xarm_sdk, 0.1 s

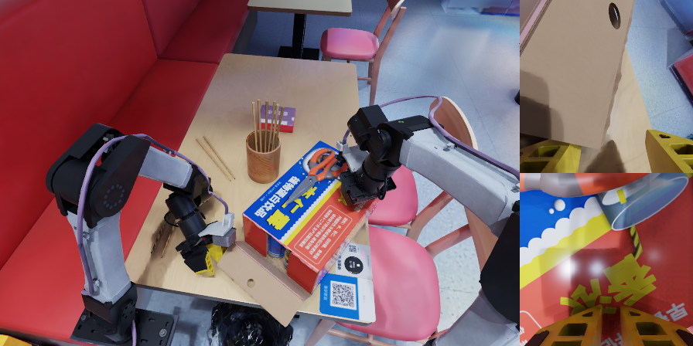R 321 -150 151, 19 10 -98, 45 -89 0, 12. L 160 153 31, -52 -55 -66, -85 25 46, 44. Camera -122 -4 725, 64 11 -76, 16 -99 0
right.set_servo_cartesian([321.1, -150.4, 151.3, -179.9, -12.1, 26.9])
right.set_gripper_position(106)
left.set_servo_cartesian([159.8, 153.4, 31.2, 144.8, -36.3, -83.4])
left.set_gripper_position(393)

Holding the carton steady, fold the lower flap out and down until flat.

right.set_servo_cartesian([321.1, -147.4, 135.1, -179.5, -10.8, 27.0])
right.set_gripper_position(104)
left.set_servo_cartesian([173.9, 141.8, 36.1, 150.5, -40.9, -86.9])
left.set_gripper_position(352)
